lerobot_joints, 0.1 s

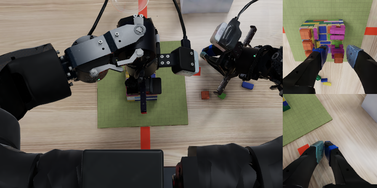R joints 30 33 -62 37 18 36 24, 322 -135 26, 41 67 -62, 85 -53 0, 0. L joints -48 -14 79 81 -45 -23 78, 241 -8 88, 0 -7 -100, -100 0 0, 28. Camera -15 -2 849, 29 1 -96, -3 -100 -1
{"right_j1.pos": 29.7, "right_j2.pos": 33.1, "right_j3.pos": -62.1, "right_j4.pos": 36.9, "right_j5.pos": 17.8, "right_j6.pos": 35.8, "right_j7.pos": 23.9, "right_grip.pos": 0, "left_j1.pos": -48.0, "left_j2.pos": -13.6, "left_j3.pos": 78.7, "left_j4.pos": 80.9, "left_j5.pos": -44.6, "left_j6.pos": -23.5, "left_j7.pos": 78.3, "left_grip.pos": 30}

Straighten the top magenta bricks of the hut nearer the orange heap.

{"right_j1.pos": 29.7, "right_j2.pos": 33.2, "right_j3.pos": -62.1, "right_j4.pos": 36.9, "right_j5.pos": 17.8, "right_j6.pos": 35.8, "right_j7.pos": 23.9, "right_grip.pos": 0, "left_j1.pos": -47.0, "left_j2.pos": -12.7, "left_j3.pos": 79.4, "left_j4.pos": 78.1, "left_j5.pos": -42.9, "left_j6.pos": -23.6, "left_j7.pos": 75.8, "left_grip.pos": 31}
